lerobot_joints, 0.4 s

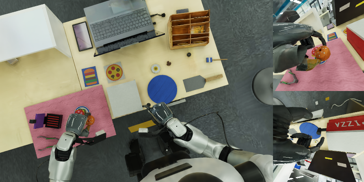R joints -5 0 44 -96 74 15 29, 279 -5 97, 18 30 -94, 94 22 25, 71, tips 23 94 133, 19 171 137, 2 107 74, -20 110 78, -39 109 74. L joints -21 46 -33 -95 -43 -21 -9, 350 302 105, -4 -8 -100, -94 33 1, 51, tips 55 -104 120, 62 -162 129, 28 -105 68, 7 -114 72, -12 -119 68. Camera 348 44 1263, 6 -2 -100, -34 -94 0
{"right_j1.pos": -5.0, "right_j2.pos": 0.3, "right_j3.pos": 43.6, "right_j4.pos": -96.3, "right_j5.pos": 74.4, "right_j6.pos": 14.6, "right_j7.pos": 29.3, "right_grip.pos": 77, "right_thumb_x.pos": 23.2, "right_thumb_y.pos": 93.8, "right_thumb_z.pos": 132.8, "right_index_x.pos": 18.8, "right_index_y.pos": 171.1, "right_index_z.pos": 136.8, "right_middle_x.pos": 2.0, "right_middle_y.pos": 107.1, "right_middle_z.pos": 74.2, "right_ring_x.pos": -19.5, "right_ring_y.pos": 110.1, "right_ring_z.pos": 77.7, "right_little_x.pos": -39.5, "right_little_y.pos": 108.7, "right_little_z.pos": 74.3, "left_j1.pos": -21.2, "left_j2.pos": 46.2, "left_j3.pos": -32.7, "left_j4.pos": -95.1, "left_j5.pos": -43.0, "left_j6.pos": -21.3, "left_j7.pos": -8.9, "left_grip.pos": 54, "left_thumb_x.pos": 55.2, "left_thumb_y.pos": -103.9, "left_thumb_z.pos": 119.5, "left_index_x.pos": 62.5, "left_index_y.pos": -162.1, "left_index_z.pos": 129.0, "left_middle_x.pos": 28.4, "left_middle_y.pos": -105.1, "left_middle_z.pos": 67.5, "left_ring_x.pos": 7.3, "left_ring_y.pos": -114.2, "left_ring_z.pos": 72.0, "left_little_x.pos": -12.4, "left_little_y.pos": -119.3, "left_little_z.pos": 68.1}

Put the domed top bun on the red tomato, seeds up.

{"right_j1.pos": -5.0, "right_j2.pos": 0.3, "right_j3.pos": 43.6, "right_j4.pos": -96.3, "right_j5.pos": 74.4, "right_j6.pos": 14.6, "right_j7.pos": 29.3, "right_grip.pos": 79, "right_thumb_x.pos": 23.2, "right_thumb_y.pos": 93.9, "right_thumb_z.pos": 132.7, "right_index_x.pos": 18.8, "right_index_y.pos": 170.8, "right_index_z.pos": 136.9, "right_middle_x.pos": 2.0, "right_middle_y.pos": 107.1, "right_middle_z.pos": 74.2, "right_ring_x.pos": -19.5, "right_ring_y.pos": 110.1, "right_ring_z.pos": 77.7, "right_little_x.pos": -39.5, "right_little_y.pos": 108.7, "right_little_z.pos": 74.3, "left_j1.pos": -36.9, "left_j2.pos": 49.5, "left_j3.pos": -48.1, "left_j4.pos": -78.9, "left_j5.pos": -36.5, "left_j6.pos": -11.8, "left_j7.pos": -13.4, "left_grip.pos": 33, "left_thumb_x.pos": 55.2, "left_thumb_y.pos": -103.7, "left_thumb_z.pos": 119.7, "left_index_x.pos": 62.4, "left_index_y.pos": -162.0, "left_index_z.pos": 129.0, "left_middle_x.pos": 28.4, "left_middle_y.pos": -105.1, "left_middle_z.pos": 67.5, "left_ring_x.pos": 7.3, "left_ring_y.pos": -114.2, "left_ring_z.pos": 72.0, "left_little_x.pos": -12.4, "left_little_y.pos": -119.4, "left_little_z.pos": 68.1}
